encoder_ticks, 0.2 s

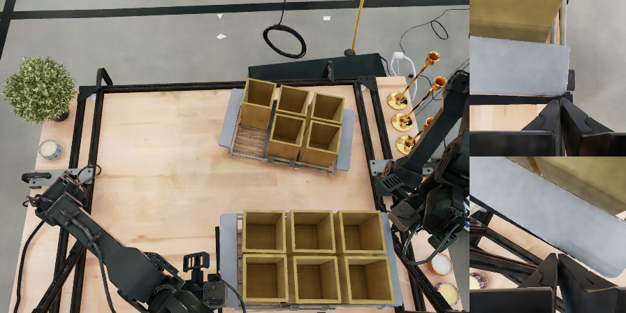R joints 61 53 63 -75 1 32, -160 -365 233, -32 21 -92, 85 49 -19, 0. L joints -38 121 123 -64 -10 -39, -305 48 227, -16 -46 -87, -98 1 18, 0. Camera -288 1 1034, 36 -1 -93, -4 -100 0
2743,2653,2762,1190,2055,2416,0,1612,3430,3453,1324,1934,1608,0

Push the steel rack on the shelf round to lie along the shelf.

2730,2649,2759,1191,2050,2397,0,1603,3451,3486,1311,1921,1588,0
